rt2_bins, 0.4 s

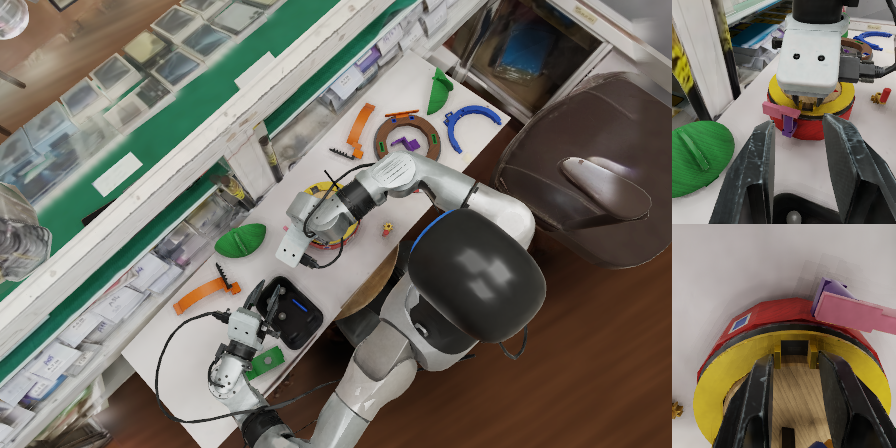R 257 64 69, 0 0 -100, 96 28 0, 23. L 215 203 157, 45 -88 -18, -89 -46 0, 24. Camera 82 155 919, 18 -16 -97, -67 -74 0

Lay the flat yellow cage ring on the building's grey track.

0 127 127 126 128 128 128 255 128 128 128 128 128 128 184
